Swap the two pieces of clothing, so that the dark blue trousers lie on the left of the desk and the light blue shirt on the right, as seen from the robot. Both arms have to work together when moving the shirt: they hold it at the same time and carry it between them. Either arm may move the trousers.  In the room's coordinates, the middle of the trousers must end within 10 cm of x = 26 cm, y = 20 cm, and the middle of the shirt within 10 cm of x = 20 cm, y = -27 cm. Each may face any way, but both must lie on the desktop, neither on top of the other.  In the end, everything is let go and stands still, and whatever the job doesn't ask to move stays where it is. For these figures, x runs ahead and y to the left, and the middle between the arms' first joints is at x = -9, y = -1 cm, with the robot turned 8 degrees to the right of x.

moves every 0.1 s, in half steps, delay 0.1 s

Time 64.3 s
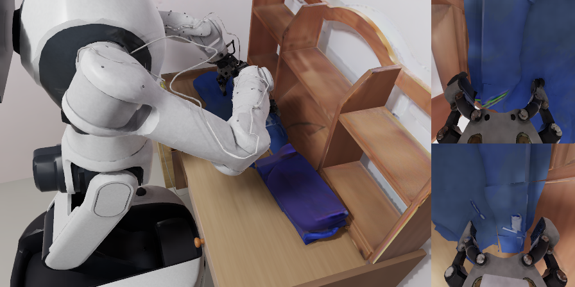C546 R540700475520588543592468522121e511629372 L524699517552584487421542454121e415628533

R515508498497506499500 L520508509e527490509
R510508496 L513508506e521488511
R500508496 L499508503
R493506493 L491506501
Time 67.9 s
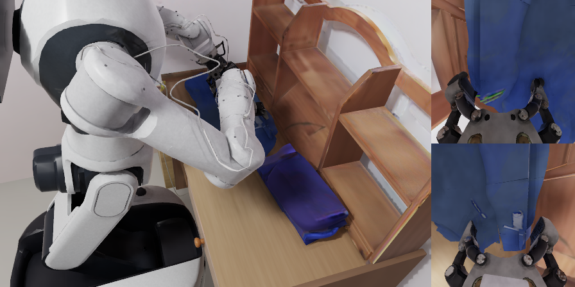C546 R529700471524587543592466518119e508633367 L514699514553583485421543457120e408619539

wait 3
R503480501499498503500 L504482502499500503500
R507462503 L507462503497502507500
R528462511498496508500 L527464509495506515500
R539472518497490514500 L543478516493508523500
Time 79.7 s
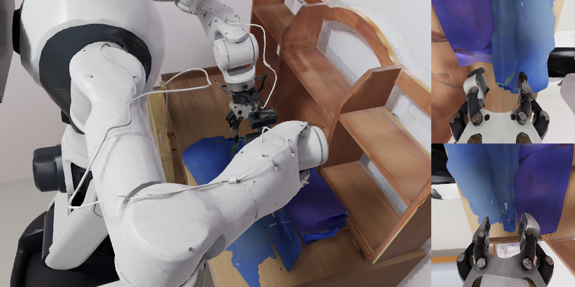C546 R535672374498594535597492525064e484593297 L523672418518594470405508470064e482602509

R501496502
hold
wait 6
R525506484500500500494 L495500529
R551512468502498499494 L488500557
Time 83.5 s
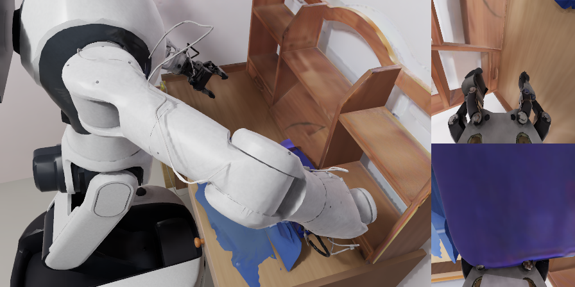C546 R565703370500590544597489523040e512592320 L504677490585553497449581471072e418599548

R474502564507500503500 L468524525521492480500e492542486
R472502569507502503500 L469526526522490479500
R469502571507502503500 L472532522523488481500
R470500573507502503500 L472538515522486482500
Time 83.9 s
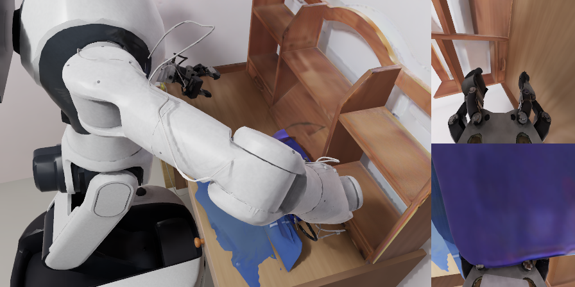C546 R561703382500588547597489520040e513592322 L499680496592537512466592482072e418608545

R469502576507502503500 L476538508518486484500
R469502576 L479538501516488488500
R477502550e503516508 L489524497510494494500e477542474
R477502550e503518508 L493516497505496497500e467528481
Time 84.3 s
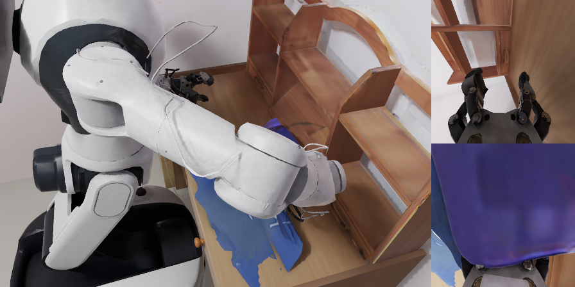C546 R556703396500587550598489518040e515593325 L495685498594524524477597492072e419619540

R476504560503500501500 L495512503505494497500
R475500558 L496512500503496498500
R477500557 L499506498
R477504561 Le471508492
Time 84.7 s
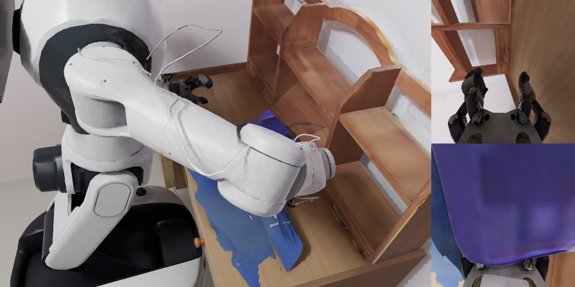C546 R553703406500586551598489518040e516596328 L494687498594522527479598494072e415623537

R474500564 Le466508491
R474500564 L495504503
R475502565501496502500 L497502502
R474502561
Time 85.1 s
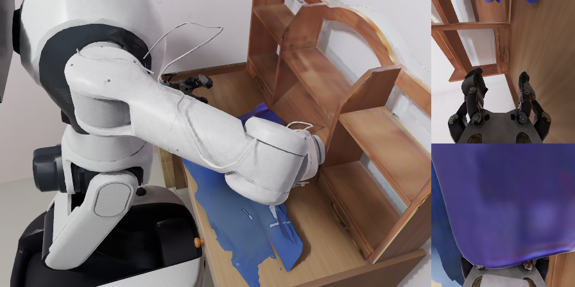C546 R550703417500586551598489518040e519597333 L494687498594521527479598494072e412624536

R476502560e506522529 Le474506493
R479504565e507526534 Le470506490
R476500564 L498502504
R477502561
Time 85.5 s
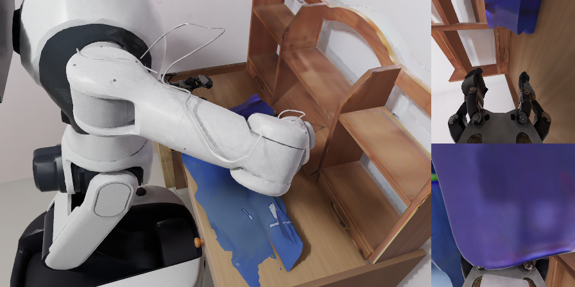C546 R546703430499586551597489520040e521600340 L494688498594521527480598494072e409624536

R478504563
R477500561
R477500561500496500500 Le476504491
R479502565 Le475506490
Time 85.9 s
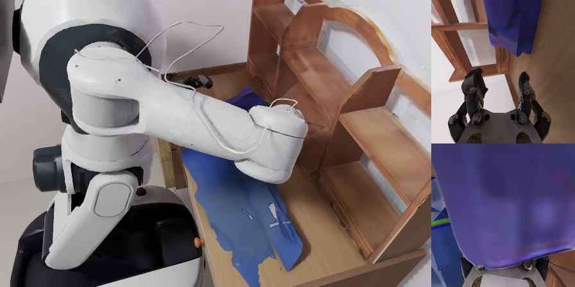C546 R542704441499586551597489520040e522603348 L494687498594521527480598494072e409624535

R479502560e500524538 L497502502
R477502561e497528537
R477504566
R475500563
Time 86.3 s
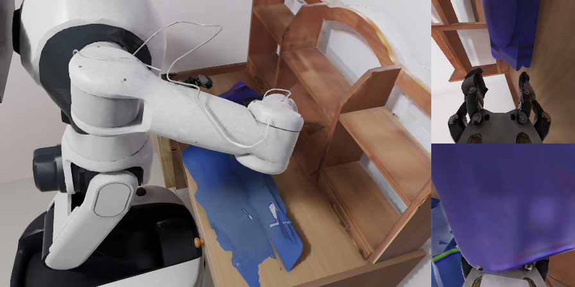C546 R539704453499586550597489521040e523606356 L494688498594522527479598494072e406625535

R477500561
R479502565 Le483504492
R478500556 Le480504491
R481500552
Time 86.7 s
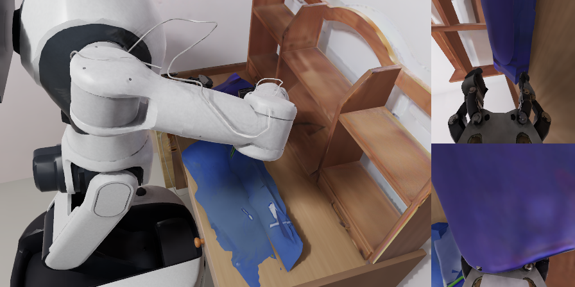C546 R535704465499586551597489521040e522609366 L494688498594521527480598494072e405625534

R483504553500498500500
R480500559
R480500550e484522538
R487498532e488518522
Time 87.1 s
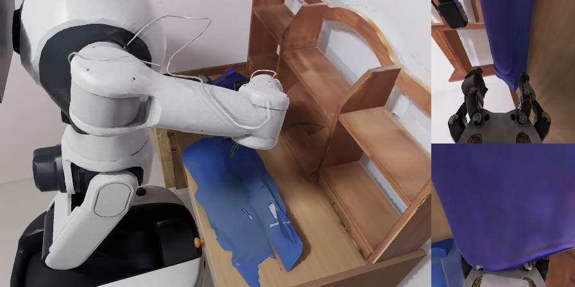C546 R532704475499586551597489522040e520611374 L494688498594521527479598494072e404625534

R489492524
R496476500
R498460485 Le486504492
R504446469 Le486504492
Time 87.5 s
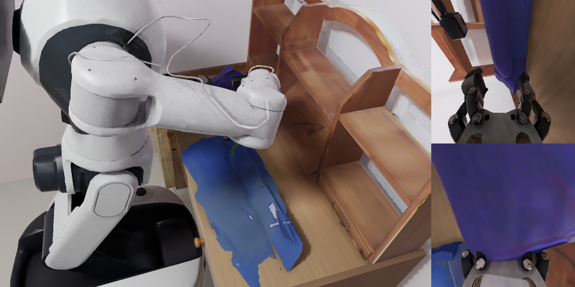C546 R530701477498586551597489522040e520611375 L494688498594521527479598494072e403625533

R504440462497500499500
R503446467
R500444469497500499500e510478459
R498442463496500498500e507478455
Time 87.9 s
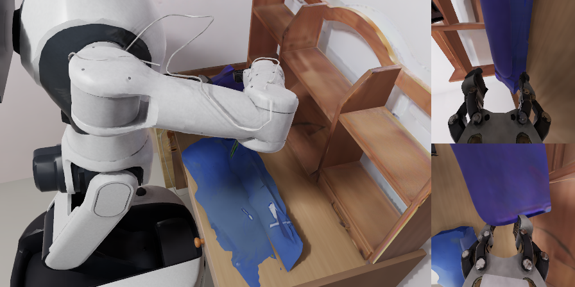C546 R531690470498587549597490522040e523605367 L494688498594521527479598494072e402626533

R497438464496500498500
R496460479
R497466483496500498500
R495468480
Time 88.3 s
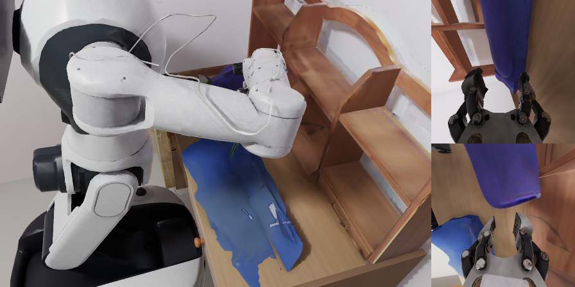C546 R530680464499589546597489522040e524601360 L494688498594521527479598494072e401626533

R498464482496500498500
R499472484 Le490504495
R498478489 Le489504493
R499484491497500499500
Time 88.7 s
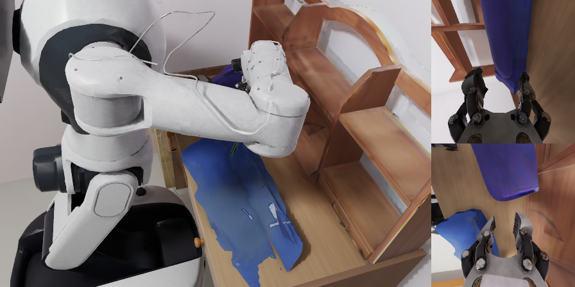C546 R530675461500590544597489522040e525597357 L494688498594521527479598494072e401626532

R497488492
R499488494e499502494
R499490494
R499492494
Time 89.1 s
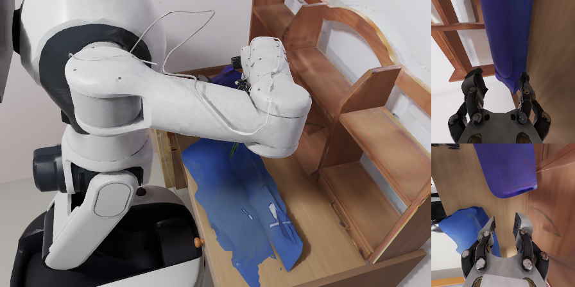C546 R529672459500590543597489522040e525596356 L494688498594521527479598494072e400626532

R497492495497498499500
R499492494
R499494498
hold
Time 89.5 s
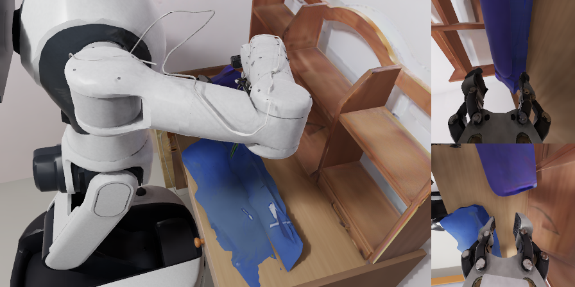C546 R529670458500591542597489523040e525596355 L494688498594521527479598494072e400626532

hold
hold
L520500509
L541502517
L549498521
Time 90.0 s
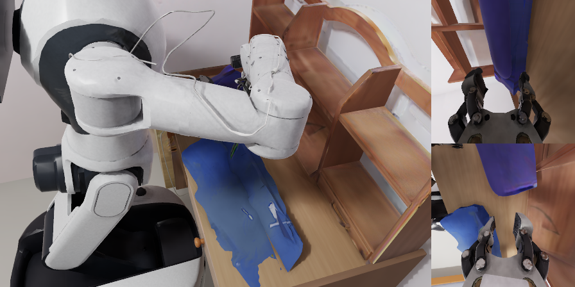C546 R529670458500591542597489523040e525595355 L496688499594522527479598494072e401626532

L545496519
L540498515
L539498513
L539498513
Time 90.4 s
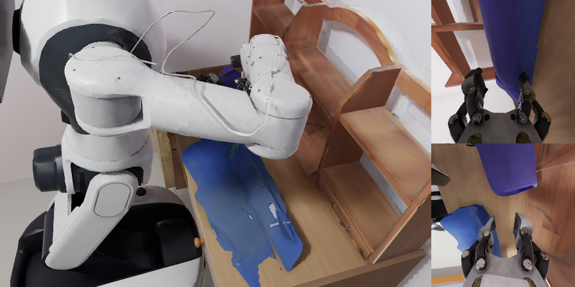C546 R529670458500591542597489523040e525595355 L505688502594522527479598494072e404627532

L539496513
L539496513
L541496512
L542496514
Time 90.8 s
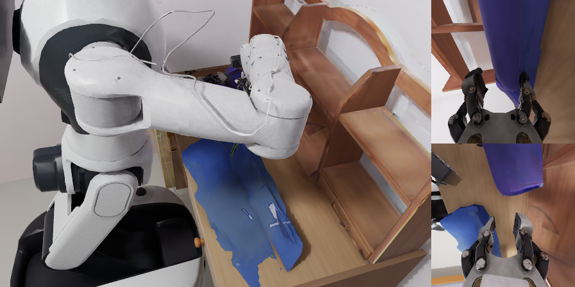C546 R529670458500591542597489523040e525595355 L512688504594522527479598494072e407628532

L540496515
L537492514
L535490514e508508495
L531478511e503502498
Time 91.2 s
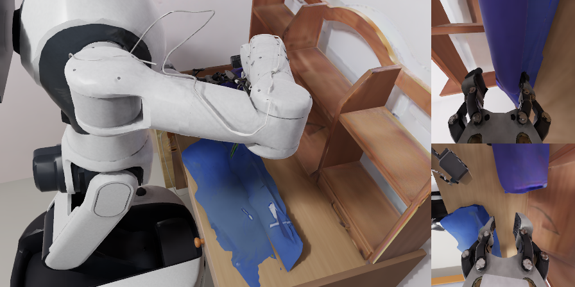C546 R529670458500591542597489523040e525595355 L519688506594522527479598494072e410629532

L525468510
L530466507
L542464511
L548464517
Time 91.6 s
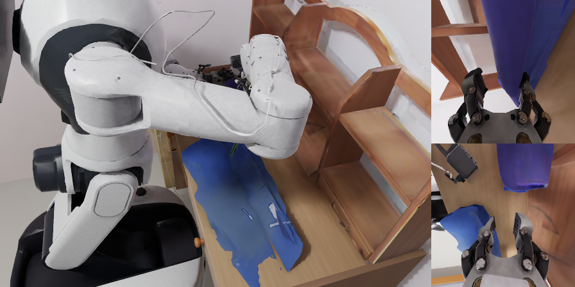C546 R529670458500591542597489523040e525595355 L524684507594523527478597494073e411629532

L545468515
L538476512
L532478510
L519486507501500497460
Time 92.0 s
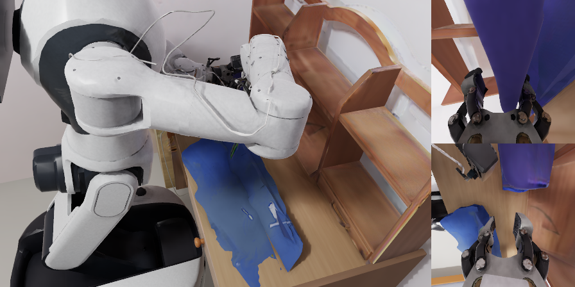C546 R529670458500591542597489523040e525595355 L531679509594522527479598494073e415629532

L509492504501500497460
L504494502499498498460
L504494502499498498460
L504494502499500498460
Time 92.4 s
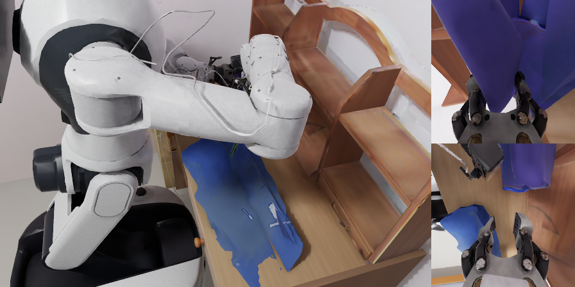C546 R529670458500591542597489523040e525595355 L533679510594522527479598494055e415629533

L504494502499500498460
L490480499
L478466495498500501490
L478466495
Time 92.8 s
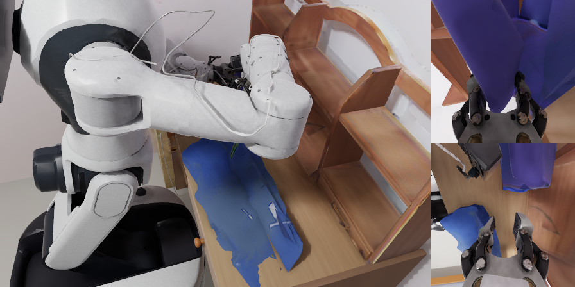C546 R529670458500591542597489523040e525595355 L531677509594522527479597494054e415628533

L482474494
L491486496
L497492499
L500496500
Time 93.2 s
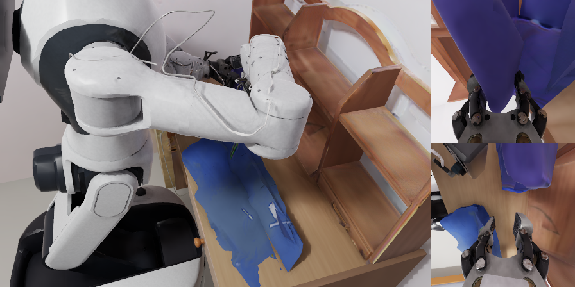C546 R529670458500591542597489523040e525595355 L528673509594523527478597493053e412626535

L500496500
L501496502
L501496502
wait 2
L474484493501500502490
L448470485
L446474482499502503490
